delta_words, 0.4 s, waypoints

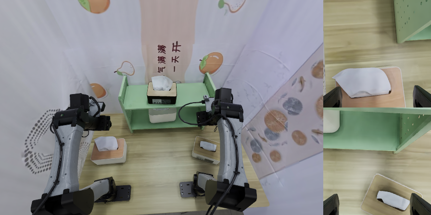R 216 562 393, -5 87 48, 100 1 9, 73. L -300 565 371, 3 88 48, 100 -3 -1, 71. Camera 834, -1 76 65, 100 1 0

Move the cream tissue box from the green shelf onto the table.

R left 16 down 35 near 1 tipaway 15 ccw 7 tipleft 1 close 26 L right 48 down 33 away 17 tipaway 15 cw 4 close 28
